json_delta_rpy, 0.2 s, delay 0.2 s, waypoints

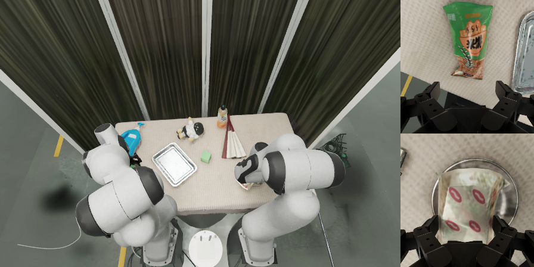R 306 -246 36, -1 -1 -100, -67 -74 1, 80. L 271 408 158, -22 -15 -96, 57 -82 0, 85. Camera -158 32 1224, 53 1 -85, 1 -100 -1

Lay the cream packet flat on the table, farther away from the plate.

{"right": {"position": {"x": 1.9, "y": -0.5, "z": 10.4}, "rotation": {"roll": 0.4, "pitch": -0.8, "yaw": -0.9}}, "left": {"rotation": {"roll": 0.1, "pitch": -0.2, "yaw": 0.4}, "grip": 1.00}}
